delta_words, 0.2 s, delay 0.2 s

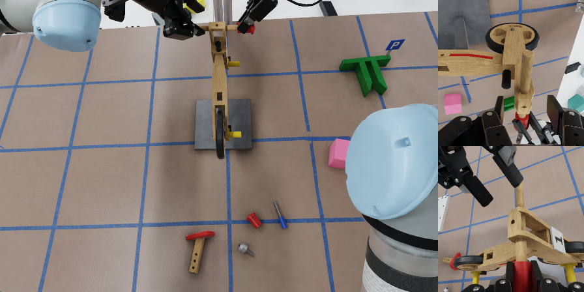R 27 479 504, -61 72 -33, 0 42 91, 22. L -68 450 490, 50 82 26, 1 -30 95, 49. Camera 801, -5 91 41, 100 6 0

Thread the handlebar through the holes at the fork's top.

R right 0 close 21 L left 7 up 14 near 3 tipaway 0 close 1
